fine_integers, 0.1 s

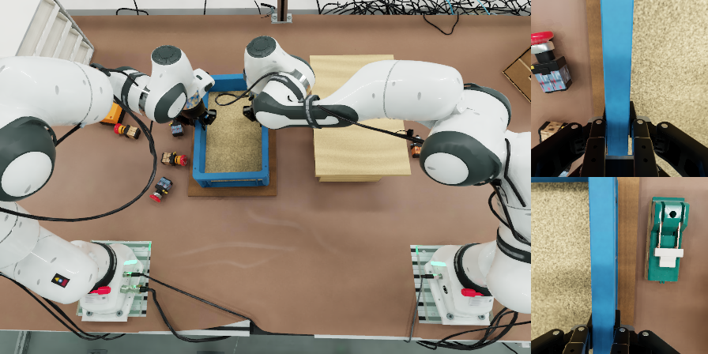R 459 55 84, -2 0 -100, 0 -100 0, 22. L 452 272 72, -3 0 -100, 2 -100 0, 22. Camera -44 33 1036, 31 2 -95, 0 -100 -2
45911,5466,8405,-31367,-52,248,2173,45187,27176,7220,-31373,-284,450,2179

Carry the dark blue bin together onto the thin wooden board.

45285,5751,6241,-31390,42,-51,16,45248,27952,6197,-31390,-8,45,5
